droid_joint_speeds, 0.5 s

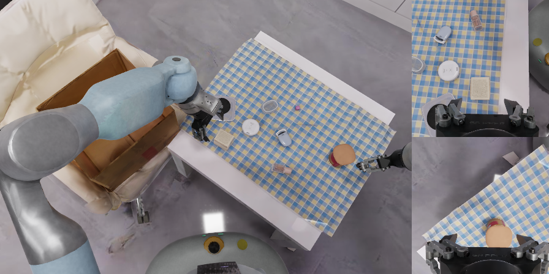R joints -71 -51 -4 114 -64 23 17, 324 -474 150, 17 2 -99, -18 98 -1, 103. L joints 124 79 -73 -80 -55 -3 50, 472 -42 113, -14 -31 -94, -78 62 -9, 75. Camera 171 18 1075, 28 -3 -96, -10 -99 0

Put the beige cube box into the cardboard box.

[0.00, 0.00, 0.00, 0.00, 0.00, 0.00, 0.00, 0.00, 0.18, 0.03, -0.13, 0.17, 0.11, 0.04, 0.17, 0.28]
